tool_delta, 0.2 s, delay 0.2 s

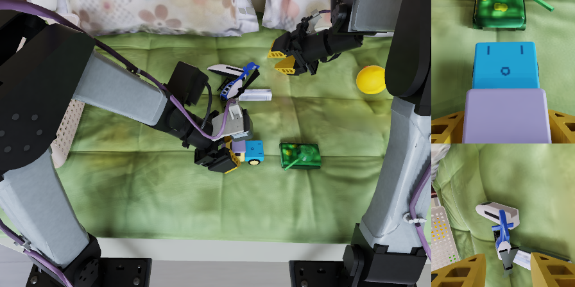R 142 469 562, -72 61 33, 60 79 -16, 29. L 38 531 336, 74 67 -1, -1 0 -100, 50. Camera 547, -1 83 56, 100 1 0

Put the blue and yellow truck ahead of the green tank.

R500500500500500500499 L492500506501499499495
